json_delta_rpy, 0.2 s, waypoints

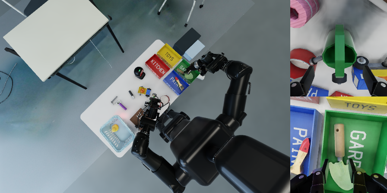R 346 -463 94, 16 10 -98, 15 -99 -7, 39. L 350 0 105, 13 -22 -97, 87 50 0, 83. Camera 385 66 1047, 7 -7 -100, -71 -71 0

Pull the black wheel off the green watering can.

{"right": {"position": {"x": 0.0, "y": -0.2, "z": 1.5}, "rotation": {"roll": -0.2, "pitch": 0.5, "yaw": -0.1}}, "left": {"position": {"x": -0.2, "y": 0.0, "z": -0.9}, "rotation": {"roll": 0.1, "pitch": 0.0, "yaw": 0.0}, "grip": 0.96}}
